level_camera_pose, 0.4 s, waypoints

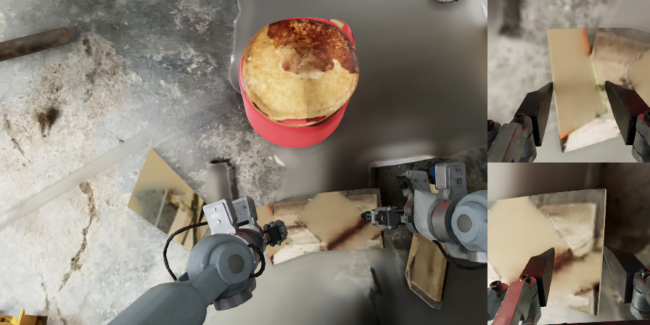R 251 1179 208, -37 91 19, 93 35 11, 46. L 50 1179 180, 28 91 31, 89 -37 26, 47. Camera 1199, 0 97 26, 100 0 0
R563795302463591519593535511046 L512795295528591531589463526047

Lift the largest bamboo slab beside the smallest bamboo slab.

R563795302463591518593536511040 L512795295528591531589463526041
